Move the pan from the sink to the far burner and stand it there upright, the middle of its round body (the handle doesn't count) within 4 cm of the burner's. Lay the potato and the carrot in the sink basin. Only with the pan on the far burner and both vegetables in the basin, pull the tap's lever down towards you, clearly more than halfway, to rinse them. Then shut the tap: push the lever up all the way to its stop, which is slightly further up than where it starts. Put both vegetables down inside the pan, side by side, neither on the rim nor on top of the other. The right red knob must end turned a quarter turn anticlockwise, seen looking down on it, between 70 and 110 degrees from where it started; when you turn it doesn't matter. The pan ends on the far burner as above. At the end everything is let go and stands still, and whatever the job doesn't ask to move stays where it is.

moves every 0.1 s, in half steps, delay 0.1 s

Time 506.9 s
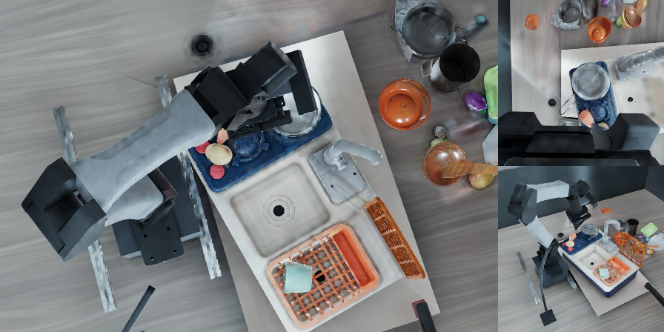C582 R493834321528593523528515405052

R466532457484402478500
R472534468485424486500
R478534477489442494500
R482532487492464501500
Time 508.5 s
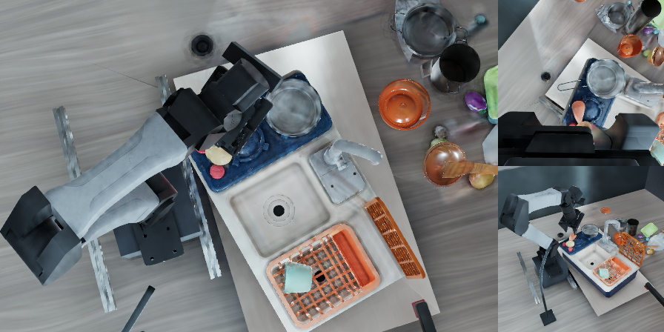C582 R488839314525592531575501434052

hold
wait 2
R502504502502490498500
R505510503506482497500
R508524509508470497500
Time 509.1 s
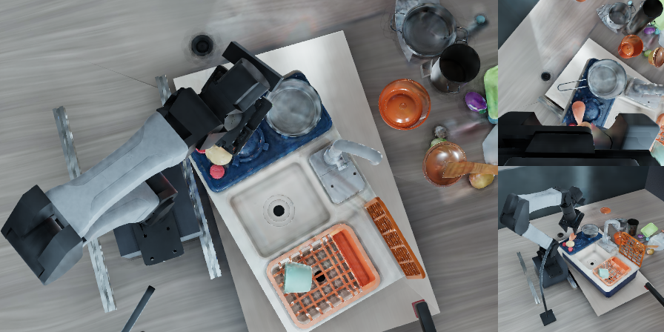C582 R488840314524591532578501437052

R510532512509466494500
R510530510508470497500
R505528507504480499500
R505524507502488500500
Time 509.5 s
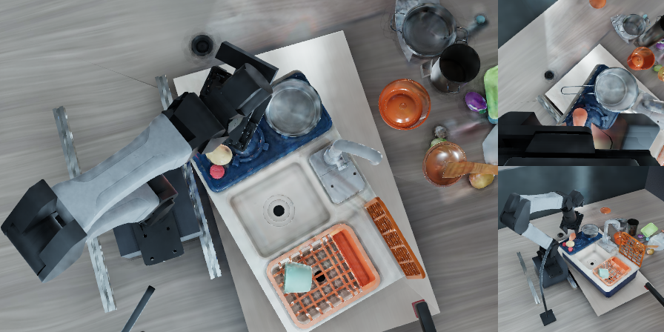C582 R489845317521589540587502450052

R505520505502494500500
R505518503
R503516504
R502514502500498500500
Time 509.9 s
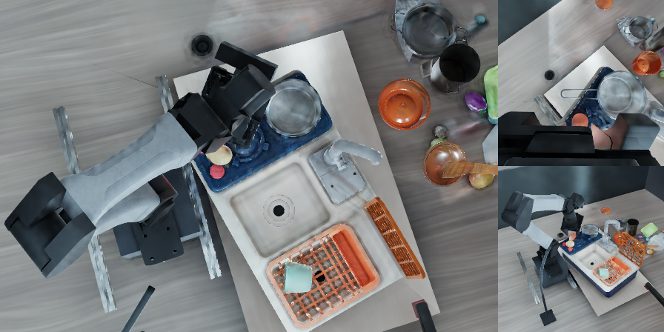C582 R490848318520589541588502453052

R502514502
R505514503
R502510502500500500495
R500504500498500502495
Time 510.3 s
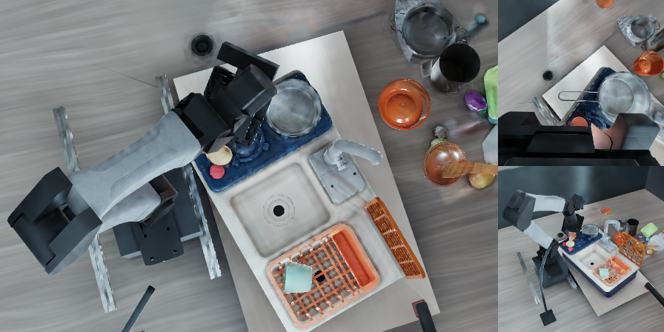C582 R491851318520589541588502453049

R500500498500500500493
R500498500500500500493
R502498500500500500495
R502498500500500500493
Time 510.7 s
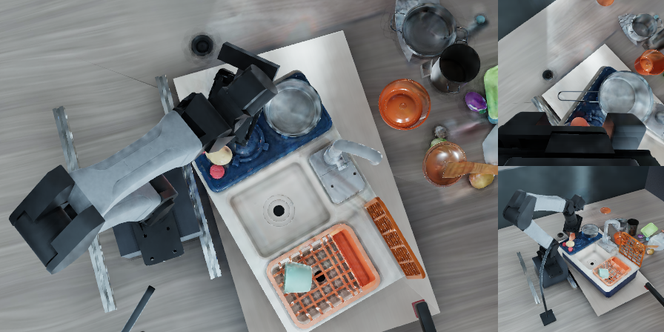C582 R491851318520589541588502453038

R502498500500500500493
R502498500500500500493
R502498500500500500493
R502498500500500500495
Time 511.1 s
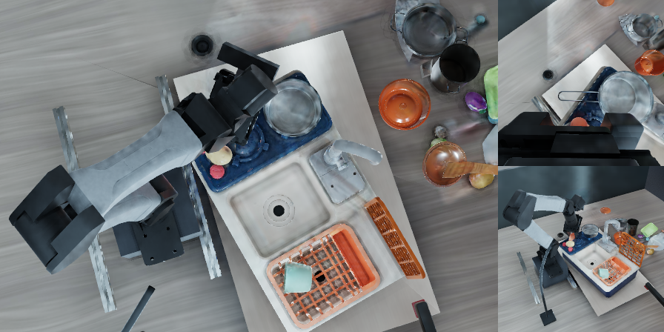C582 R491851318520589541588502453030

R502498500500502500493
R500498500500502500495
R500498500500502500495
R502498500500502500507
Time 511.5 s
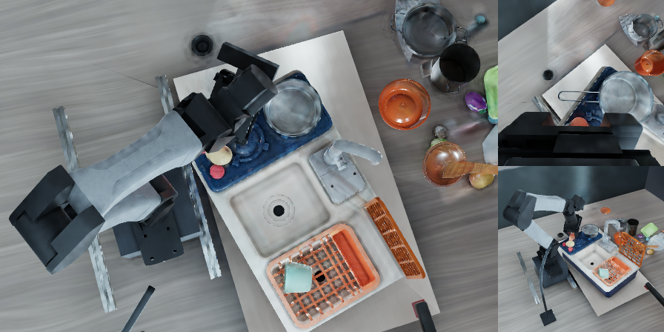C582 R491851318519589541588502453029

hold
hold
hold
R503490504
R503482508
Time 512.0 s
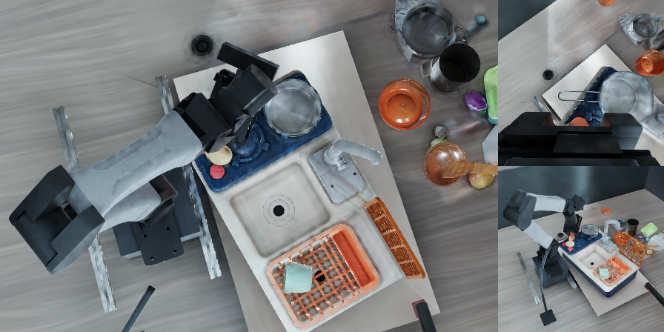C582 R491851318519589541588502453029

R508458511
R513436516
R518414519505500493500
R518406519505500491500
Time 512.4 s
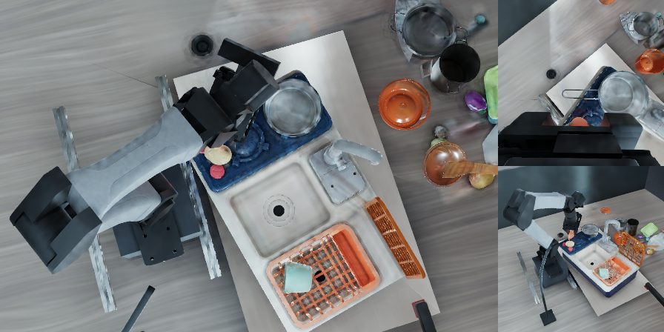C582 R490845318517590540588504453026

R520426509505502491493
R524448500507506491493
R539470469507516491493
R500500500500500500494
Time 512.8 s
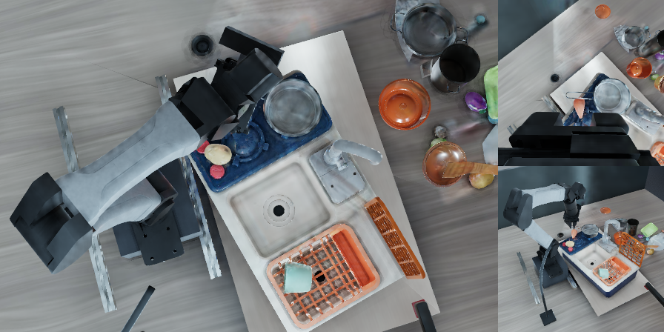C582 R492835318519590540586504450014

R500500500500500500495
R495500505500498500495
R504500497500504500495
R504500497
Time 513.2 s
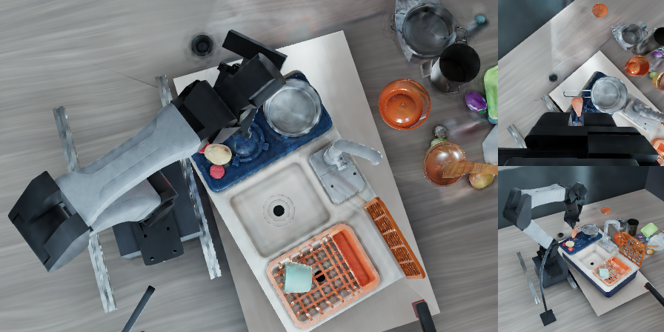C582 R492835318518590540587504451000

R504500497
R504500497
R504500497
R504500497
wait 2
